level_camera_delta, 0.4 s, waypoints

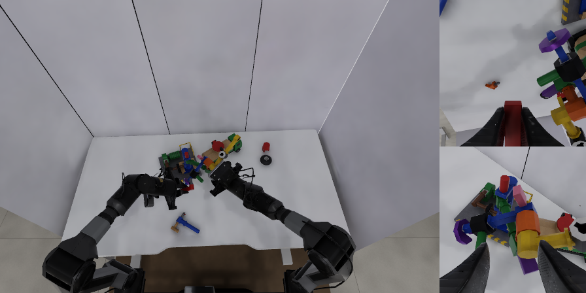R -20 829 443, -56 50 66, 68 -18 71, 40. L -135 842 378, 52 81 27, -17 -22 96, 13. Camera 1071, 0 83 56, 100 1 0

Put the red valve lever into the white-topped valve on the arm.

R488495485524475480501 L500497501501500500487
